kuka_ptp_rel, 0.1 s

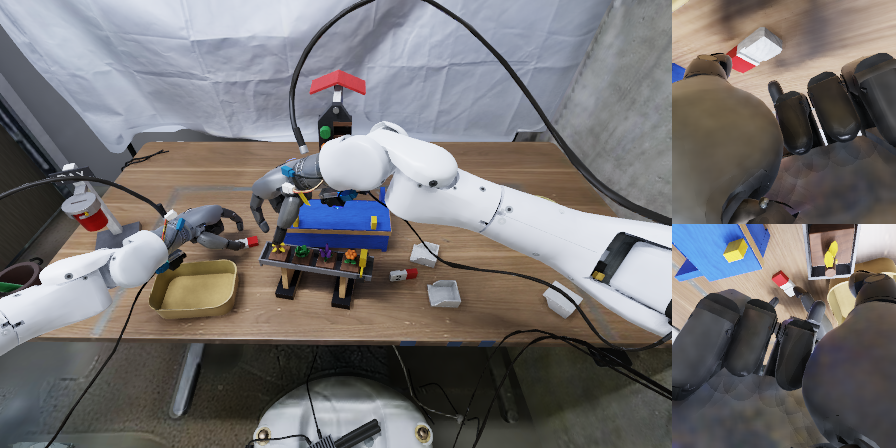R joints -11 -31 -65 -115 -32 -16 45, 433 153 169, -11 4 -99, -82 -56 7, 29, tips -69 -146 219, -69 -185 220, -31 -144 124, -10 -148 122, 4 -150 110. L joints 52 62 33 -97 11 5 6, 539 275 33, 19 -43 -88, 94 34 3, 42, tips -54 136 227, -53 189 229, -23 143 133, -4 147 129, 10 155 118. Camera 42 15 612, 69 3 -73, 3 -100 -1

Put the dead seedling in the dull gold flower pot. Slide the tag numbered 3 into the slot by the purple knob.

R: PTP_REL {A1 -1.68, A2 0.19, A3 -0.32, A4 -2.46, A5 -2.95, A6 -5.45, A7 -0.06}
R: GRIP(30.3)
L: PTP_REL {A1 -0.12, A2 -0.25, A3 0.17, A4 0.37, A5 0.19, A6 -0.17, A7 0.10}
L: GRIP(42.4)
